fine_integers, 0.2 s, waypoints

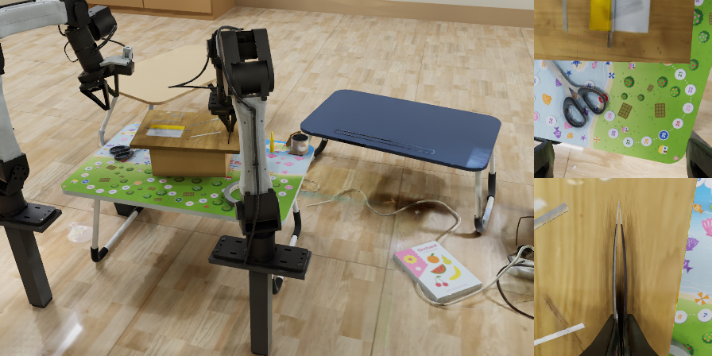R 356 -128 416, 20 7 -98, 25 -97 -2, 7. L 281 173 496, 7 -29 -96, -97 -24 0, 84. Camera -837 -553 1037, 82 22 -53, 26 -97 0
35634,-12764,41572,-30583,-3865,-3194,676,28139,17273,49597,23072,-18134,3439,8419

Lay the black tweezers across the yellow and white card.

35635,-12763,41552,-30574,-3843,-3117,0,27012,19119,52378,21360,-18156,5566,8520
